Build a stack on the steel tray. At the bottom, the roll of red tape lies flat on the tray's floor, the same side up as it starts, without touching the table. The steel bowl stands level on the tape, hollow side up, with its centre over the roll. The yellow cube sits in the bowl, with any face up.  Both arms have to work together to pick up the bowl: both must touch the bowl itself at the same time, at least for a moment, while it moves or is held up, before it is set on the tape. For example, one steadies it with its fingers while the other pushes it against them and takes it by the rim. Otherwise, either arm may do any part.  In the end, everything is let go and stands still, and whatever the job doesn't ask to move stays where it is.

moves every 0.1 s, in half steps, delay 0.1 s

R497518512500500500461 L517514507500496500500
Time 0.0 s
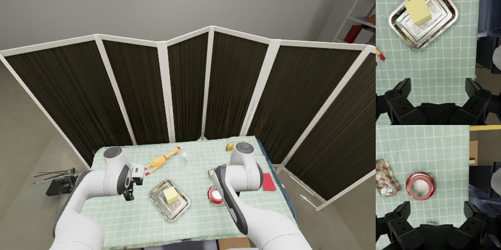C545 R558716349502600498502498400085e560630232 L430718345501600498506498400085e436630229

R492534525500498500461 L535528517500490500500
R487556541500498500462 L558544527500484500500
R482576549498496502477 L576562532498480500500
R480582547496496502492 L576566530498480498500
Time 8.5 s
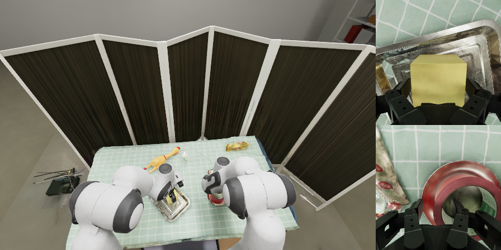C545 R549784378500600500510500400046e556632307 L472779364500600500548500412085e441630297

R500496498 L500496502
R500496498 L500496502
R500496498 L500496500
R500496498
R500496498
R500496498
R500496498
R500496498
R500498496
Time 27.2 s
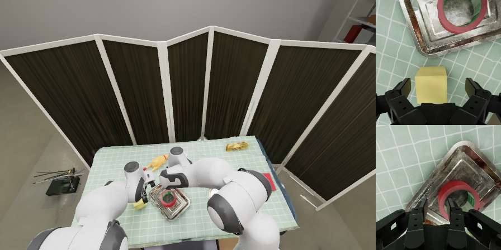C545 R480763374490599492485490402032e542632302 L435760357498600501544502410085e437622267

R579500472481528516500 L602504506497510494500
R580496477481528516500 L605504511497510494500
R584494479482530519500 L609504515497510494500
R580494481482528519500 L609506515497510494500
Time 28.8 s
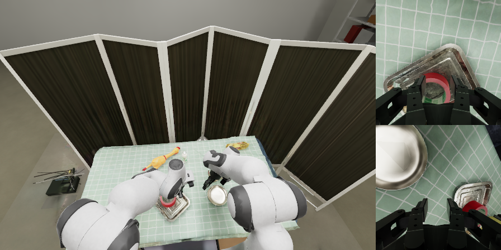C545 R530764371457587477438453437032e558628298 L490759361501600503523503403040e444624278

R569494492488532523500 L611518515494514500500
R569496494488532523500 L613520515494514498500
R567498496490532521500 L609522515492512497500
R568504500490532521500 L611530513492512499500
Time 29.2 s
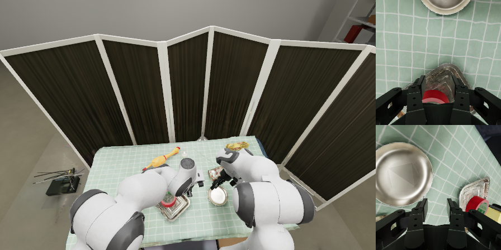C545 R543762370448583478432445452032e562628298 L503759362501600503517503401040e447626285

R568510504490534523500 L611536513494512500500
R564514505488532523500 L609540513494512500500
R569524510488534523500 L603558513494508500500
R573530514488536523500 L593572512494506500500
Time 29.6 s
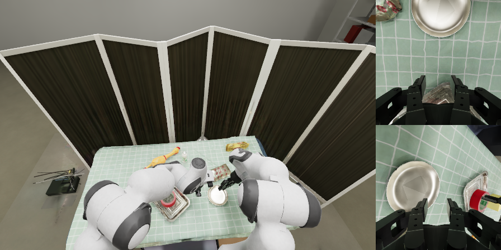C545 R555763368440578482429438467032e567629299 L517761363501600503512503401040e450630293

R565532519488534523500 L577574512494502500500
R550540520490532521500 L557576513494502500500
R536544521490528519500 L539570513
R524544522493524517500 L529562512
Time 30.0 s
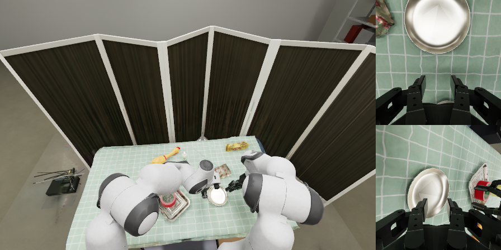C545 R565766367433573487429431482032e572631304 L525769364501600501510501401040e454635302

R516540521495520516500 L523552510
R514534521497518516500 L523544508
R508528521499514512500 L524536506
R504524520501510510500 L524534506
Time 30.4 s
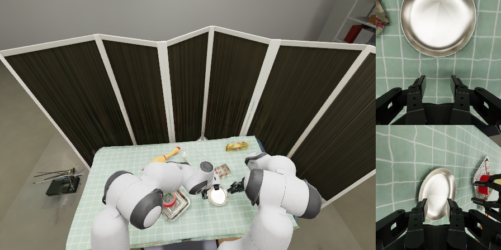C545 R569772367429570489431428491032e575635309 L525775364501600500510500401040e456638306

R500524520503508510500 L522532506
R498524520503508510500 L522534506
R498526520505508508500 L522534506
R500524520505506508500 L522532506
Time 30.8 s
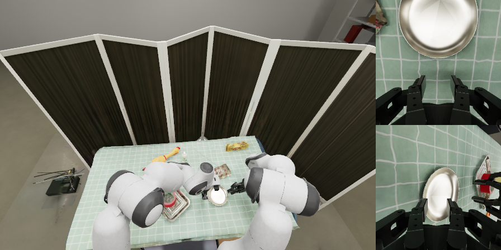C545 R569774367428569489431428493032e576636311 L525777364501600500510500401040e457639307

R500518520505506508500 L522528504
R500514520507506507500 L522524504
R500512520507506507500 L522520506
R500510518507506507500 L522518506
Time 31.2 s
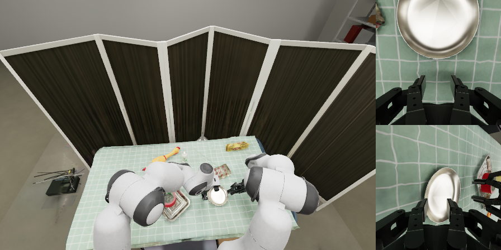C545 R569776367428569489432427494032e576637312 L526779364501600500510500401040e457640308

R500510518507504507500 L522518506
R503510514505504506500 L518518503
R501510510504502504500 L514516503
R500506506 L506510502
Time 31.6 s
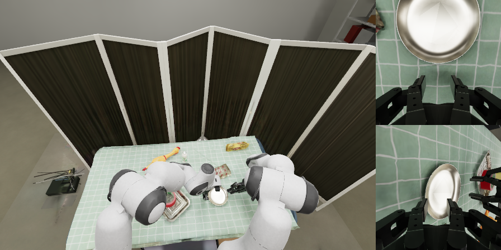C545 R569776369427568492433426494032e577638313 L527780365501600500510500400040e458641309

hold
R496496502 L498496502
R496492500 L498492500
R496492500 L498492498
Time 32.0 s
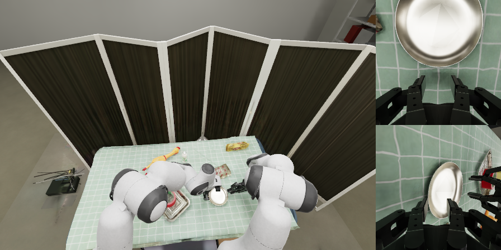C545 R570778370426567493433426494032e578639315 L529782365501600500510499400040e459642311

R498494498 L496494498
R498494498 L496494498
R500496498 L496494498
R500496498 L496494498
R500496498 L496494498
R498496498 L496494496
R498496498 L496496496
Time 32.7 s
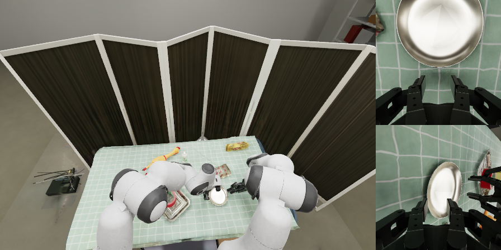C545 R569777370426566492434425493032e578639315 L529782366502600500510500400040e459642311

R498496498 L494498496
R500496498 L495500494
R500496498 L495500494
R500498496 L495500494
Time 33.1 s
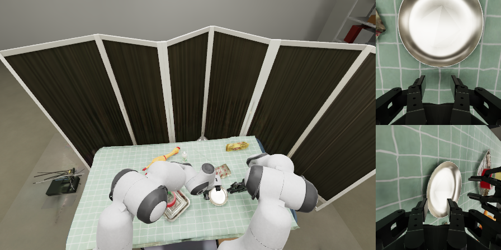C545 R569777370426566493434425493032e578639314 L529781366502600500510500400040e459642311

R498498496 L496500496
R499500494
R499500494
R499500494
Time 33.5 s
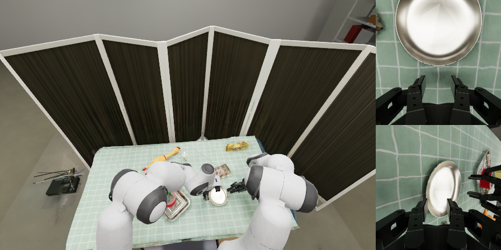C545 R569777370426566493434425493032e578639314 L528781365501600500510500400040e459642310

R500500496
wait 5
R502508498 L506506500
R504514498 L512510501
R506518499 L514518499
R506522499 L516524499
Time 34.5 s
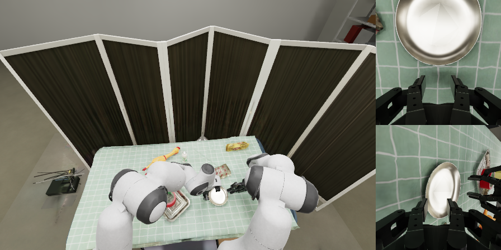C545 R569777369425566493434425494032e578639314 L528781365501600500510500400040e459642310

R506522500 L516526501
R506526502 L514528503
R506530502 L511530507
R506532504 L511530509
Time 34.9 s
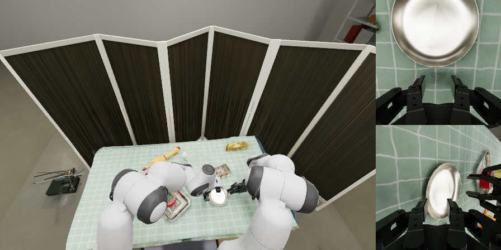C545 R569777369425566493434425494032e578639314 L529782364501600499509499400040e459642311

R506536504 L513530511
R506536504 L513530511
R505534506 L515528513
R505532508 L515528513
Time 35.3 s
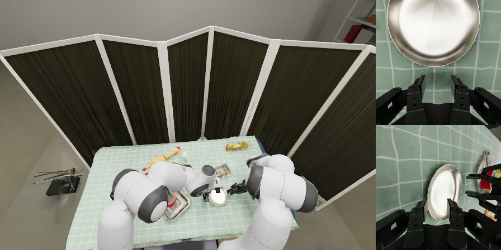C545 R569778368425566492434425495032e578639314 L528784363500600499509499400040e460643311

R505530510 L517528515
R505530510 L517526515
R505528510 L517526515
R505528512 L517524515
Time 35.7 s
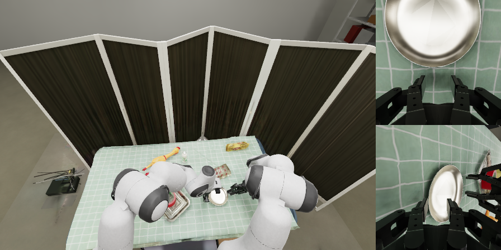C545 R569779368425566492434425496032e578640315 L528785363500600499509499400040e460643312

R505526512 L517522515
R505526512 L517520515
R503524512 L517520515
R503518512 L515518513
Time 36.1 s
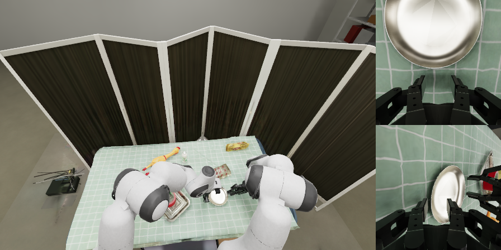C545 R570781368426567492433426494032e579640316 L528786363501600499509499400040e460644312

R501510512 L511514511
R501502510 L507508507
R501496506 L504502504
R500494502
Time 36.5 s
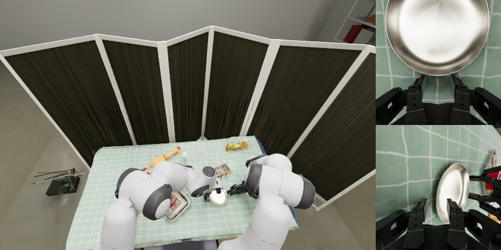C545 R570783369426567492434425493032e579642318 L530788365501600500510500400040e462646314

R498494498
R498494496 L498498498
R498494496 L498498498
R498494496 L498498498
R498494496 L498498498
R498494496 L498498498
R498494496 L498498498
R498494496 L498498498
R498494496 L498498498
R498494496 L498498498
R498494496 L498498498
R498494496 L498498498
R498496496 L498498498
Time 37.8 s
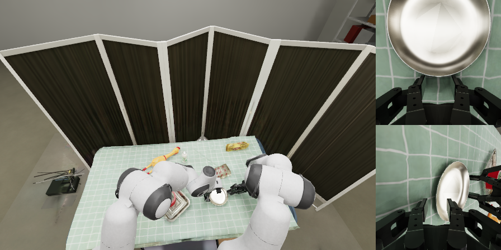C545 R570783370426567493434426493032e579642318 L530788365501600500510500400040e462646314

R498498496 L498498498
L498498498
L496498498
L496498498
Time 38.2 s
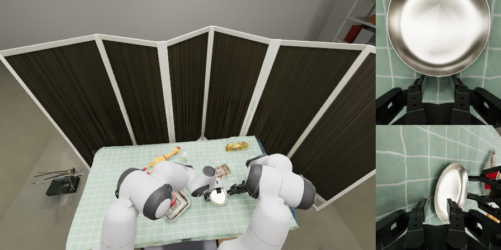C545 R570782369426567493434425493032e579642317 L530788365501600500510500400040e462646314

L496498498
L496498498
R502502502 L498500498
R502504502 L498502498
R502506502 L498504498
R502508502 L498506498
R500508502 L498506498
R500508502 L498506498
R500508502 L498506498
R500508502 L498506498
R500508502 L498506498
R500508502 L498506498
R500508502 L498506498
R500508502 L498506498
R502508500 L498506498
R502508502 L498506498
R502506502 L498506498
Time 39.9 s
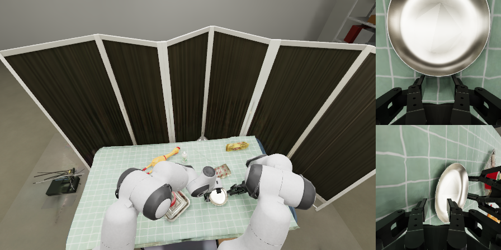C545 R570783369426566492434425494032e579642317 L530788365502600500510500400040e462646314

R502504504 L498506498
R503502506 L498506498
R503502506 L498506498
R503502506 L498506498
R502502504 L498506498
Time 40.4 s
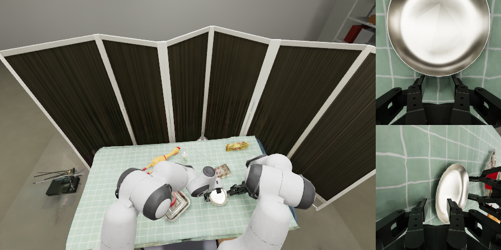C545 R570783369426566492434425494032e579642318 L530788365502600500510500400040e462646314

L498506498
L498506498
R494502500 L498506498
R486502499 L498506498
R478500498 L498506498
R472500496 L498506498
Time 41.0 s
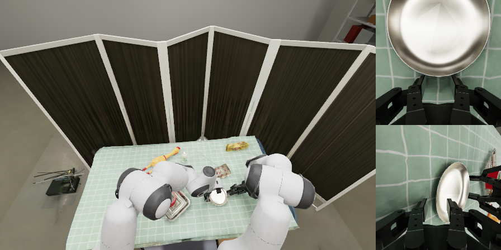C545 R569783370425566493434425494032e579642318 L530788365502600500510500400040e462646314

R476500494 L498506498
R477500490 L498506498
R475500486 L498506498
R475500486 L498506498
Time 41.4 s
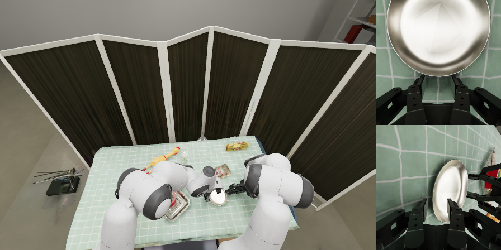C545 R567783371425566493434425493032e579642318 L530788365502600500510500400040e462646314

R471500484 L498506498
R467500483 L498506498
R469498481 L498506498
R473498482 L498506498
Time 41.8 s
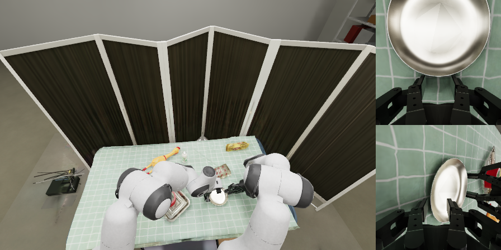C545 R566783371425566493435425493032e579642318 L530788365502600500510500400040e462646314

R478498480498500498468 L498506498
R482496480498500498468 L498506498
R484496481498500498469 L498506498
R487494485500500498484 L498506498
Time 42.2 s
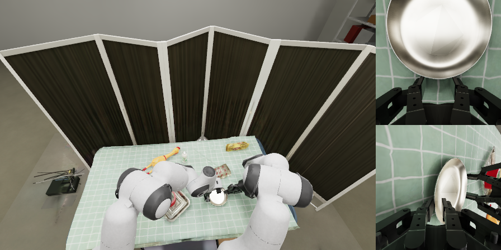C545 R564784370425566493434425493010e578642319 L530788365502600500510500400040e462646314

R487490487 L498506498
R487488487 L498506498
R487490489 L498506498
R487490489 L498506498
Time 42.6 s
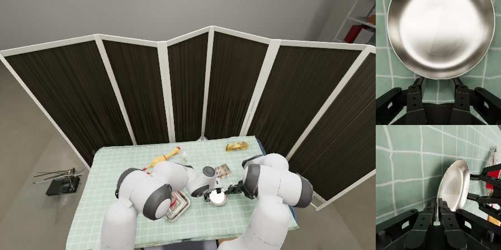C545 R564784370426567494433426494004e578642318 L530788365502600500510500400040e462646314

R489492491 L498506500
R489494491 L500504502
R491494493 L502504502
R491496493 L502504502
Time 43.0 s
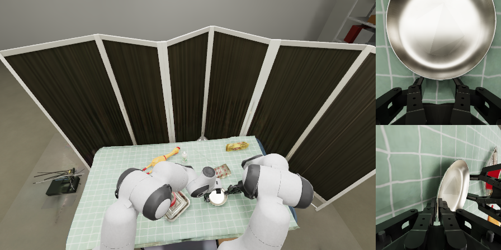C545 R564784369427568494433426493004e577641317 L530788365501600500509500400040e462646314

R491496493 L502504502
R491496493 L502504502
R491496493 L502504502
R490496495 L502504502
R492496495 L502504502
R492496495 L502504502
R492496495 L502504502
R492488495 L502496502
R492480495 L502488502
R492462495 L502470502
R492444495 L504454504
R494434498 L492428503
R492428495 L478410500
R495432494496500504496 L470408496
